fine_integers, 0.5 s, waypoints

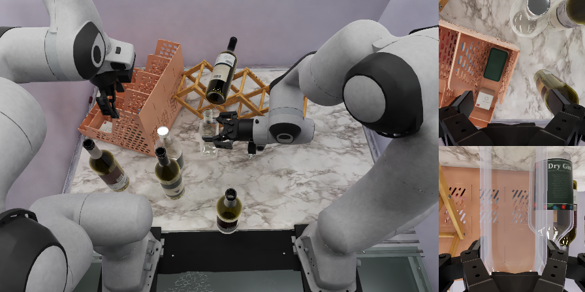R 345 60 154, 18 96 -23, -98 18 0, 60. L 334 310 315, 1 0 -100, -100 0 -1, 85. Camera -165 40 935, 50 -2 -87, -2 -100 1
34520,6015,15442,-12253,14687,9676,5975,33420,30982,31481,-22119,22228,-94,8496

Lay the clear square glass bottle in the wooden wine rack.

34418,5977,20701,-12203,14653,9753,1954,33423,30980,31482,-22118,22228,-95,8497
